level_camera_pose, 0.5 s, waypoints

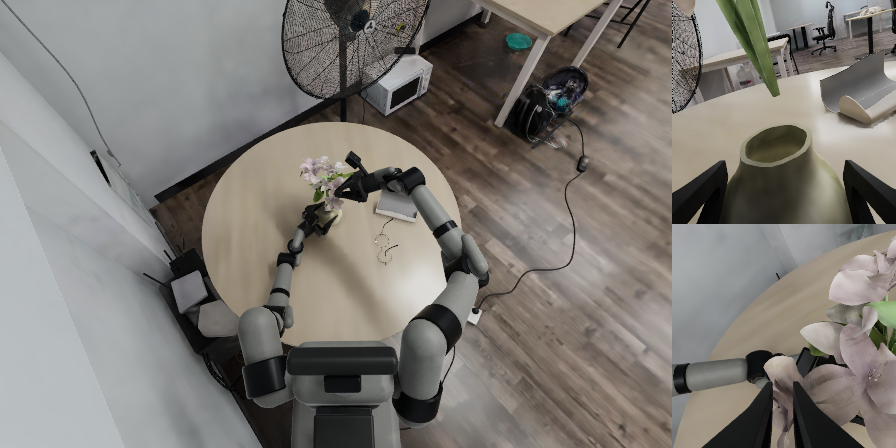R -15 911 620, -90 43 -2, 17 41 90, 12. L -54 1128 688, 74 -5 67, 66 23 -72, 69. Camera 1201, -2 87 49, 100 2 0
R496728405410543498517541590012 L487782422574495567566523428069

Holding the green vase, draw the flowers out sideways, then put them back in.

R495730406410544498518541590006 L486783422574496567566521428067
